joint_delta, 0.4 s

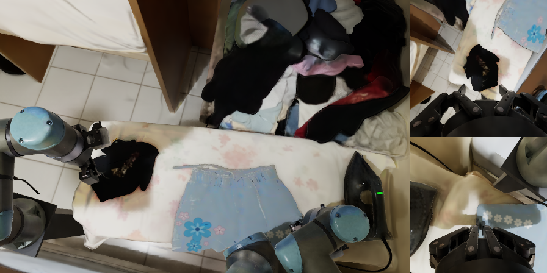R joints 47 -116 159 -134 -90 -76, 237 -436 25, 0 0 -100, -55 83 0, 9. L joints 23 -116 135 -109 -90 -190, 235 190 164, 0 1 -100, -83 -56 -1, 88. Camera 161 -147 984, 26 7 -96, 27 -96 0

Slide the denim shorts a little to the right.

R489504499497501489491 L500500500500500500499
